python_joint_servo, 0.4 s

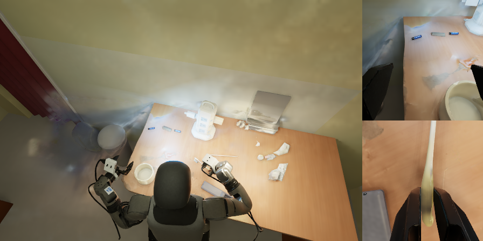R joints -24 -47 17 -28 -4 72 60, 239 -166 46, 23 30 -92, 82 -57 1, 12. L joints 0 27 61 -35 -11 55 -70, 229 276 167, 89 -36 -29, -36 -93 6, 82. Camera -128 -25 1074, 56 3 -83, 5 -100 0
right.servo_j([-0.416, -0.813, 0.299, -0.491, -0.065, 1.262, 1.039])
right.gripper.move(0.012)
left.servo_j([-0.008, 0.463, 1.057, -0.607, -0.190, 0.959, -1.223])
left.gripper.move(0.082)

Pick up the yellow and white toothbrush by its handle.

right.servo_j([-0.515, -0.776, 0.354, -0.415, -0.067, 1.279, 1.036])
right.gripper.move(0.000)
left.servo_j([-0.023, 0.476, 1.024, -0.664, -0.183, 1.048, -1.185])
